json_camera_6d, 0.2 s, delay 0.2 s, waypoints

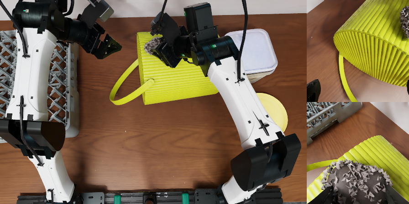R 13 -165 703, -63 -18 75, 57 -76 30, 44. L -129 -184 692, 63 -2 78, 60 64 -47, 90. Camera 885, 0 -32 -95
{"right": {"position": [0.013, -0.165, 0.703], "rotation": [-0.521, -0.621, -0.586, 0.573, -0.763, 0.299], "gripper": 0.044}, "left": {"position": [-0.129, -0.184, 0.692], "rotation": [0.489, -0.765, -0.419, 0.602, 0.643, -0.472], "gripper": 0.090}}

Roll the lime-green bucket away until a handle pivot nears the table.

{"right": {"position": [-0.001, -0.161, 0.713], "rotation": [-0.544, -0.629, -0.555, 0.567, -0.763, 0.309], "gripper": 0.037}, "left": {"position": [-0.129, -0.185, 0.692], "rotation": [0.476, -0.770, -0.425, 0.607, 0.637, -0.474], "gripper": 0.091}}
